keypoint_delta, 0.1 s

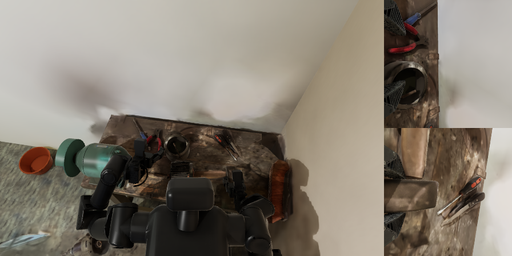R 202 1228 466, -1 68 73, 100 -6 6, 47. L -211 1060 572, 17 57 80, 98 -1 -21, 71. Camera 1297, -1 84 54, 100 1 0

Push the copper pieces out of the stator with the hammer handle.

R482500502543497502455502497 L523531450473524488521522478
